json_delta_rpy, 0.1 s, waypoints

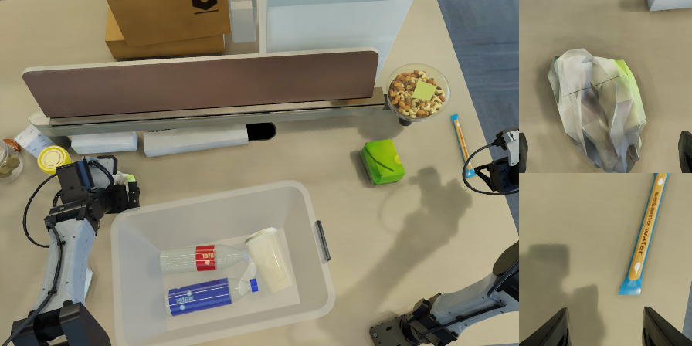R 269 -619 115, 56 1 -83, 0 -100 -1, 47. L 539 252 68, 50 -17 -85, -29 -96 2, 98. Camera 112 30 951, 37 -14 -92, -35 -94 0

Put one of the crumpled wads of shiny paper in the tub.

{"right": {"position": {"x": 0.3, "y": 0.2, "z": 0.4}, "rotation": {"roll": 0.1, "pitch": 0.1, "yaw": -0.1}, "grip": 0.49}, "left": {"position": {"x": 14.9, "y": -2.9, "z": -25.4}, "rotation": {"roll": 1.0, "pitch": -0.1, "yaw": 1.3}, "grip": 1.00}}
